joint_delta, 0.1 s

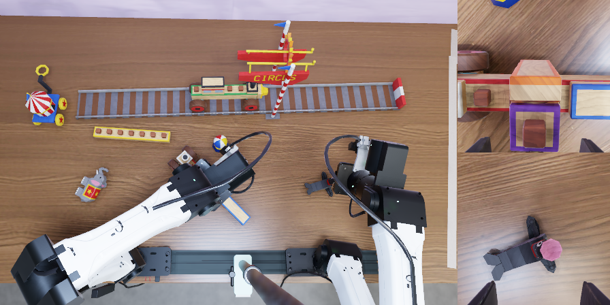R joints -9 51 45 -59 0 1, 206 -282 168, 42 -7 -91, -17 -99 -1, 39. L joints -56 81 60 -58 -15 -8, 194 49 151, 34 -1 -94, -67 -70 -23, 47. Camera 40 21 912, 28 -2 -96, 0 -100 2

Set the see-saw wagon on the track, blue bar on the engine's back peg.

R500500500500500500499 L510514475542503510501
